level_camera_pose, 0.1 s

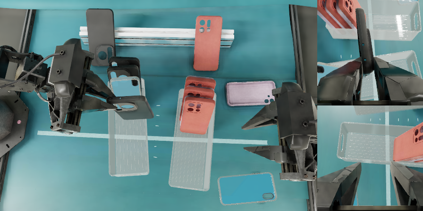R 161 519 90, -66 75 0, 4 3 100, 34. L -106 530 163, 75 66 -9, -10 -3 -99, 10. Camera 790, -2 96 28, 100 2 0
R540630272434575500504503600034 L474632291575566491490497401010

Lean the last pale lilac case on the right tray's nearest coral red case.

R540632273436577503505500600034 L470635296572568486499480402000
